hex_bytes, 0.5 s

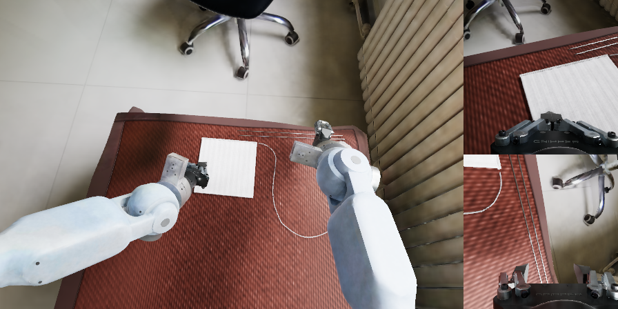R 224 743 395, 6 74 67, 26 -66 70, 62. L -76 787 326, 27 74 62, 92 0 -39, 0. Camera 801, 0 91 41, 100 0 0

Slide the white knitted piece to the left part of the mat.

7007F26EE7D6816BB651275252276A805801805FFF
